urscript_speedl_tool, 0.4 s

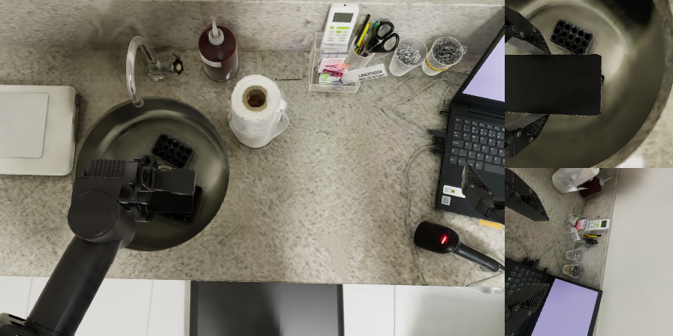R 391 682 146, -20 56 80, 97 -1 25, 103. L -234 989 118, 1 100 -1, -4 0 -100, 95. Camera 1072, 0 98 17, 100 0 0

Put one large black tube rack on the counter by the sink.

speedl(in_tool([0.000, 0.000, 0.000, 0.00, 0.00, 0.00]), a=5) # right
rq_move(0) # right
speedl(in_tool([0.119, 0.028, -0.232, -0.01, 0.01, 0.31]), a=5) # left
rq_move(123) # left
